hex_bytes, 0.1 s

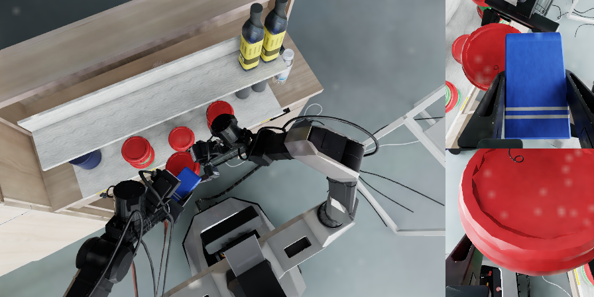R -101 798 177, -86 39 -33, -35 2 94, 75. L -103 703 111, 48 65 59, 78 -1 -63, 49. Camera 1117, 0 96 29, 100 0 0

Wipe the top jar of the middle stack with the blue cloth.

7FC7FF8018008008007517F67F98018007F37FDB20
